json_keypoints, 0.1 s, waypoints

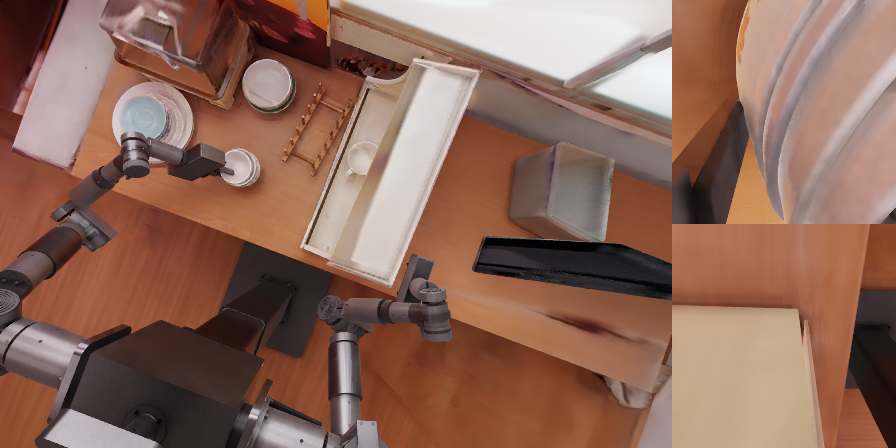R 371 -422 142, -1 1 -100, -100 -2 1, 80. L 484 199 64, 6 -55 -83, 51 -70 50, 22. Camera 423 -194 1236, 3 1 -100, 35 -94 0
{"right": {"points": [372.8, -423.7, 262.4, 421.2, -421.3, 141.8, 321.2, -423.1, 143.1]}, "left": {"points": [476.1, 265.4, 164.3, 494.4, 184.6, 75.0, 472.8, 214.1, 53.9]}}

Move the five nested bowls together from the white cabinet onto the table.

{"right": {"points": [373.0, -423.7, 262.6, 421.3, -421.4, 141.9, 321.3, -423.1, 143.3]}, "left": {"points": [475.2, 265.7, 162.7, 487.8, 193.3, 67.3, 477.5, 207.3, 57.4]}}
